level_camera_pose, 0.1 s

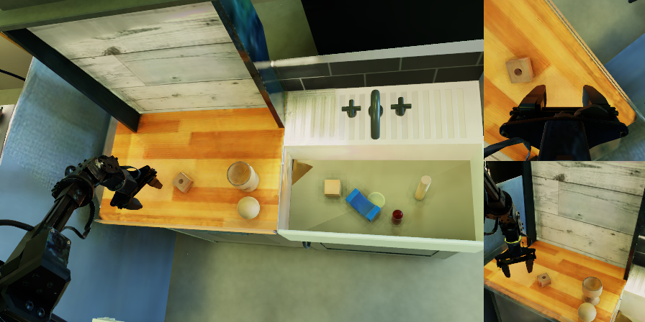R -415 655 185, 0 100 1, -74 1 -67, 45. Camera 792, -30 90 32, 95 31 0
R396664296500600501426501433045

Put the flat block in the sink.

R407661301500600502432501427045
